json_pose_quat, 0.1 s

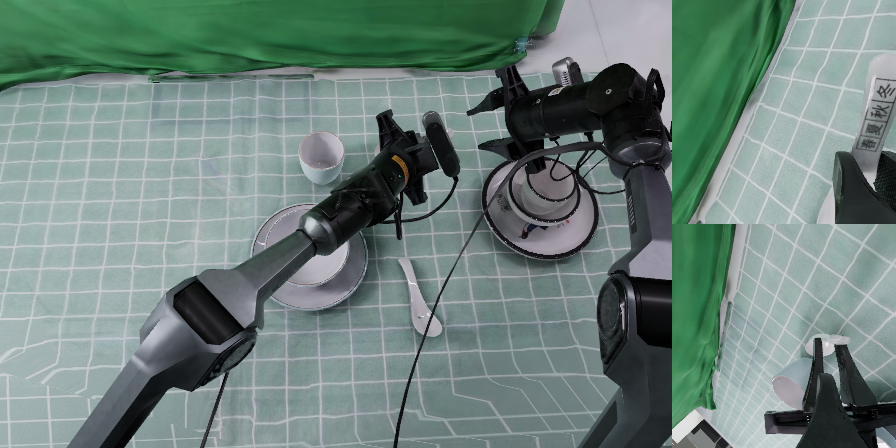R 477 -239 179, 38 47 -80, -75 -35 -56, 43. L 506 -158 89, 72 -40 -56, -69 -41 -59, 16. Camera -12 -10 885, 43 -3 -90, -1 -100 2
{"right": {"position": [0.477, -0.239, 0.179], "rotation": [0.316, -0.819, 0.476, -0.048], "gripper": 0.043}, "left": {"position": [0.506, -0.158, 0.089], "rotation": [0.069, -0.700, 0.540, -0.462], "gripper": 0.016}}

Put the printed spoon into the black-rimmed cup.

{"right": {"position": [0.477, -0.237, 0.177], "rotation": [0.315, -0.820, 0.476, -0.047], "gripper": 0.041}, "left": {"rotation": [0.068, -0.700, 0.540, -0.462], "gripper": 0.000}}
